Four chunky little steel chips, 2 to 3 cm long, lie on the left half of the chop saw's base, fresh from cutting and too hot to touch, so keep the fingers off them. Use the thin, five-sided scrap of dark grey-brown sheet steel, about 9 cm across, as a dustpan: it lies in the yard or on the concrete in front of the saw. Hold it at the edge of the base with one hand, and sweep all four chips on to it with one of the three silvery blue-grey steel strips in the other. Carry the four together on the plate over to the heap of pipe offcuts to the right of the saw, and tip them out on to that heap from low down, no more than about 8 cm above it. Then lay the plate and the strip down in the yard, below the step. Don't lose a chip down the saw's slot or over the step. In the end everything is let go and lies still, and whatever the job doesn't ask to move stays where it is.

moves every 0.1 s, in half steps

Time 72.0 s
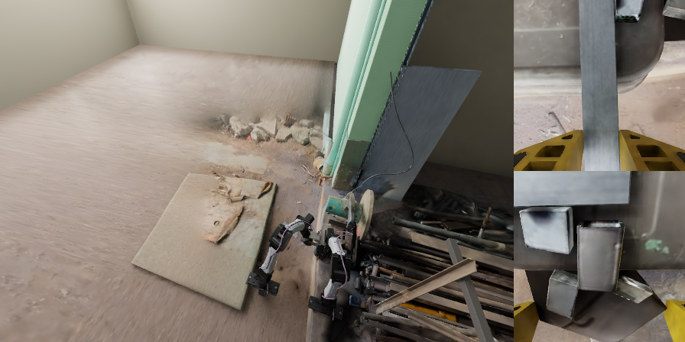C543 R611884447501600500594499466086 L592881473546587484463502407023

L485496463495498502490
L489494472494498501490
L491494475
L492492477
L493492475
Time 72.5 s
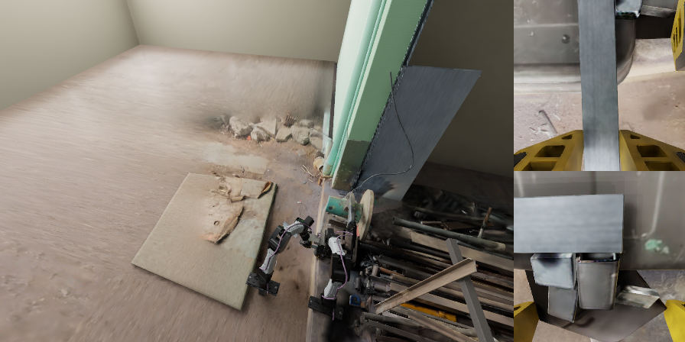C543 R611884447501600500594499466086 L590881469545588484463502407023

L494492476
L495492478
L495492478
L498492481
L500492485
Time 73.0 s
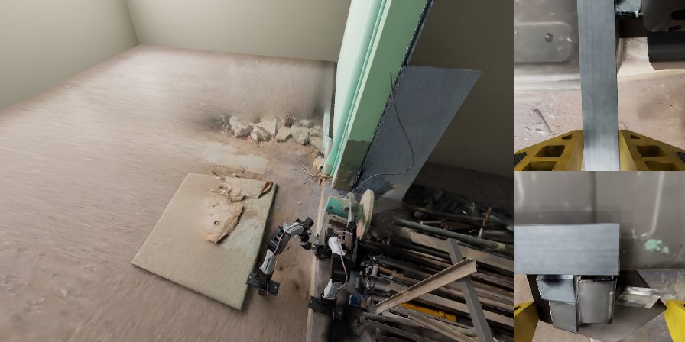C543 R611884447501600500594499466086 L589881467545588484463502407023

L501490488
L500490489
L500490489
L501490488
L500492491
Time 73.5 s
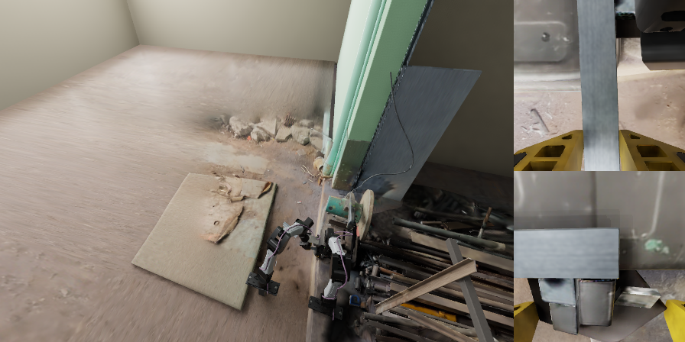C543 R611884447501600500594499466086 L589881466544588483464500407023

L501492493
L505492496
L506492499
L506492504
L507492506
